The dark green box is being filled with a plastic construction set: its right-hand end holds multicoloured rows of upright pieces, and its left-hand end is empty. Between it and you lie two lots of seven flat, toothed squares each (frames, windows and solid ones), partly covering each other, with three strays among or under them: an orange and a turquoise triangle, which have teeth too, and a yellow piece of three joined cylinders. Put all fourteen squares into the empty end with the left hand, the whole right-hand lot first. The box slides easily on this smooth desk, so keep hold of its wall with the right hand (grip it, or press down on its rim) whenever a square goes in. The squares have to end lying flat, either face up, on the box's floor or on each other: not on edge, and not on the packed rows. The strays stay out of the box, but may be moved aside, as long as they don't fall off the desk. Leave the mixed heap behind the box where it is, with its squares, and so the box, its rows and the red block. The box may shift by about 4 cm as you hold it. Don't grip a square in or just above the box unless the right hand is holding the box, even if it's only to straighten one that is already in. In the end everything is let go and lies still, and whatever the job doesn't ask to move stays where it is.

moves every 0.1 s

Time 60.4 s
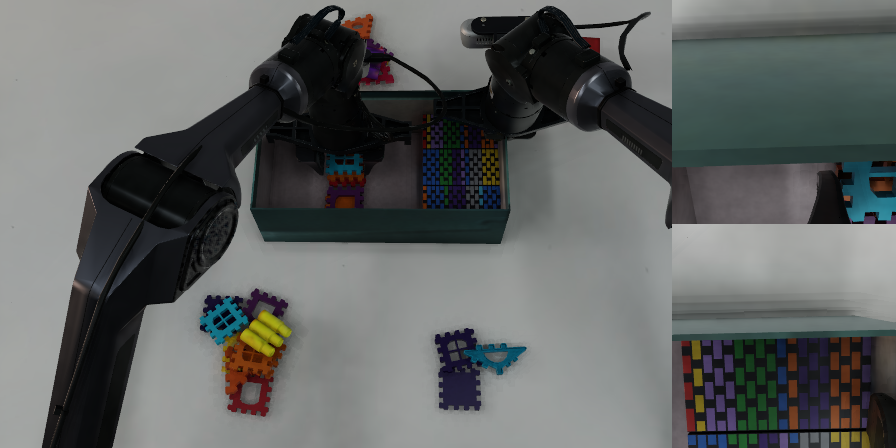C566 R530697363502597523600499494002 L482708360499600498600501494053

L501508501500501500507
L500508500
L500508500
L500506500
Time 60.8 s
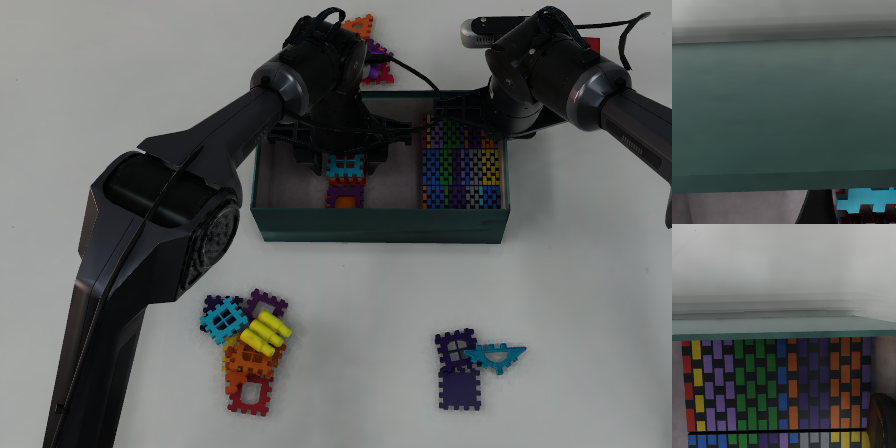C566 R530697363502597523600499494002 L482709360499600499600501494057

L500504500
L500502499
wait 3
L500487499
L499473499
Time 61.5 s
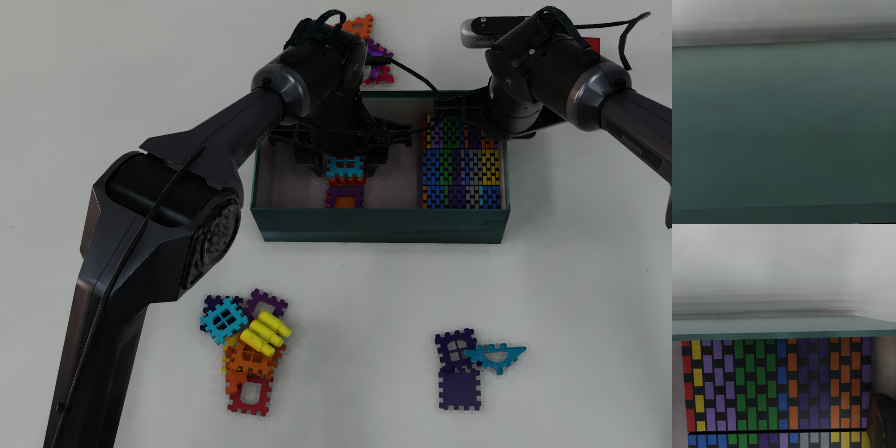C566 R530697363502597523600499494002 L482710360499600498600501493057

L500451498504500498500
L501431499508500496500
L506436492508504496500
L511451483505508497500
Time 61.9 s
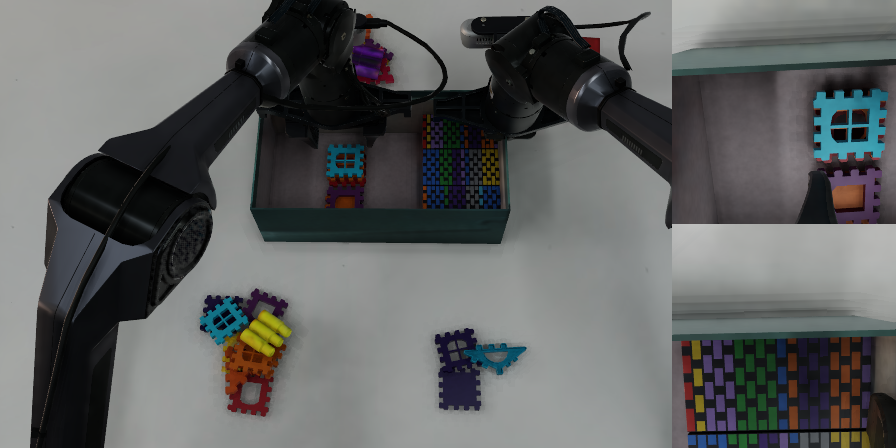C566 R530697363502597523600499494002 L483693361503600506600497493057

L524474463500522501500
L536488447497534503500
L546494433496544504500
L551496427497548504500
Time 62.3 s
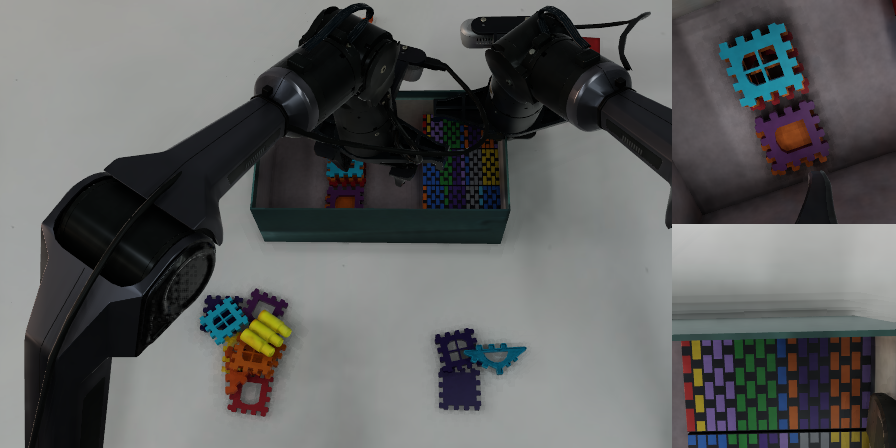C566 R530697363502597523600499494002 L494688345503600503590499457057

L551495427498549503495
L549495430498550502495
L548496431499549502500
L548498430499548501500
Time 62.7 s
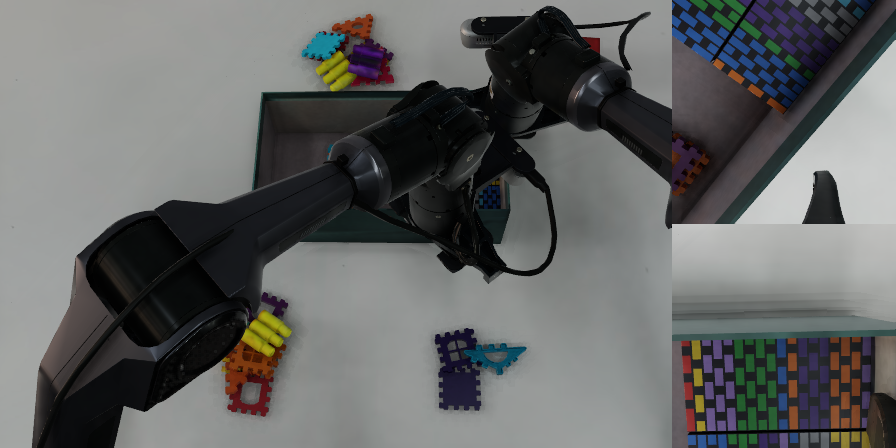C566 R530697363502597523600499494002 L511688322502600501553500415053

L544500434500545501500
L539502440500543501500
L528512455498531502500
L521521466497520504500
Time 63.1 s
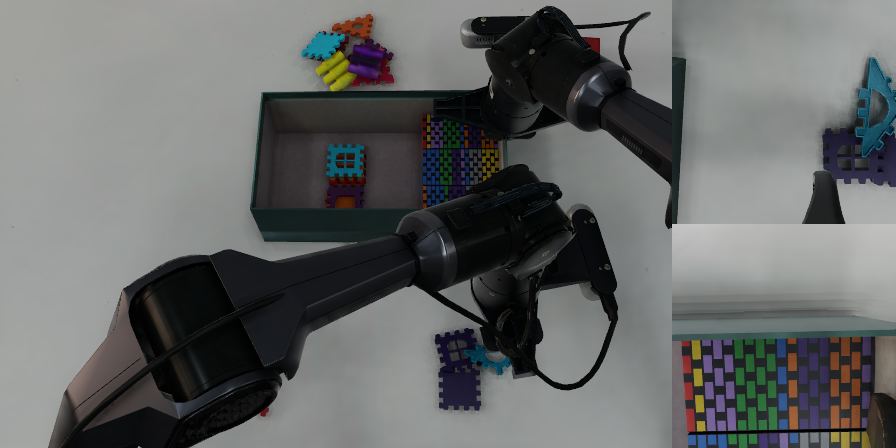C566 R530697363502597523600499494002 L523691304501600499512499401053

L513522480498509504500
L507518488499504503500
L504509494
L503502497
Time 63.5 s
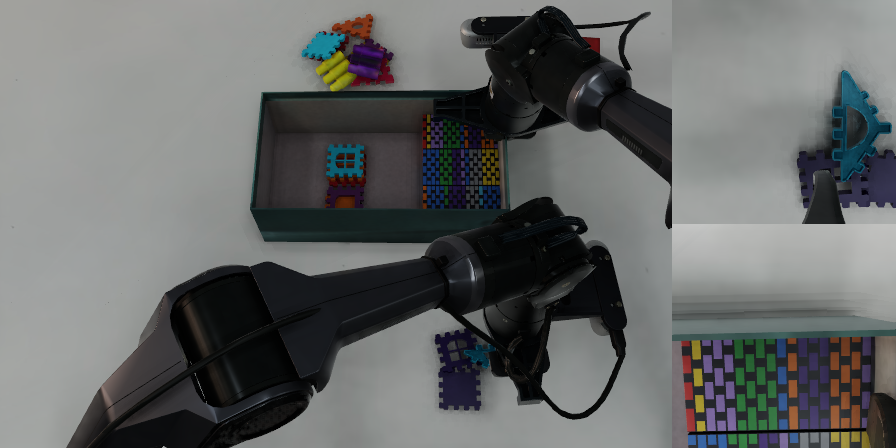C566 R530697363502597523600499494002 L524696300497600497507497400053

L502499498
L502499498
L502499499
L502499499
L502499499
L502499500
